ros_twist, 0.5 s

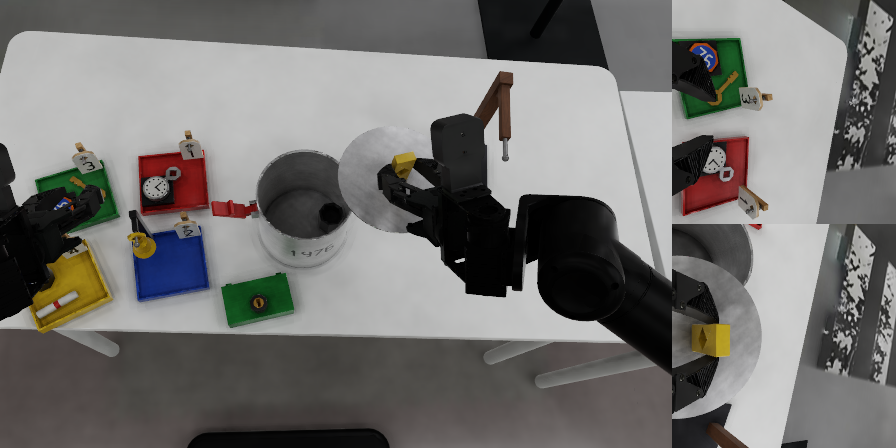R 530 -146 253, 73 19 -65, 25 -97 1, 30. L 520 339 171, 72 0 -69, 9 -99 8, 31. Camera 168 21 962, 36 -9 -93, -2 -100 8

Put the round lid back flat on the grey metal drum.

right_twist: {linear: {x: 0.007, y: 0.146, z: 0.010}, angular: {x: 0.02, y: -0.01, z: 0.31}}
right_gripper: {position: 0.000}
left_twist: {linear: {x: -0.054, y: -0.119, z: 0.035}, angular: {x: 0.01, y: -0.40, z: -0.24}}
left_gripper: {position: 0.000}
